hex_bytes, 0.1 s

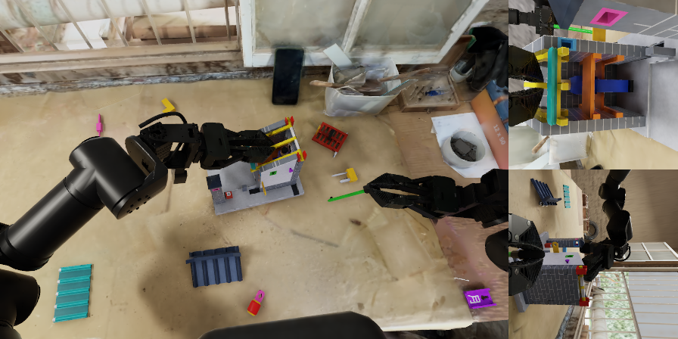R 255 582 213, -99 0 16, 16 1 99, 9. L 39 564 305, 88 42 23, -25 0 97, 7. Camera 718, 0 91 40, 100 0 0

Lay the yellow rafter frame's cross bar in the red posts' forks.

7F57FE7FC800800800FFF800800800800800800FFF
